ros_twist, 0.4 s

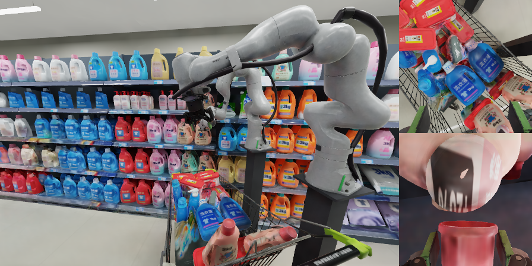R 348 -693 1218, -3 -100 0, 100 -3 -1, 68. L 544 33 1251, -34 -17 -92, -79 59 18, 88. Camera 734 706 1394, -24 -94 -23, -97 25 0

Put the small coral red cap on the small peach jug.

right_twist: {linear: {x: -0.009, y: -0.042, z: -0.005}, angular: {x: 0.00, y: 0.00, z: 0.11}}
right_gripper: {position: 0.029}
left_twist: {linear: {x: -0.001, y: -0.001, z: 0.000}, angular: {x: 0.00, y: 0.00, z: 0.00}}
left_gripper: {position: 0.087}
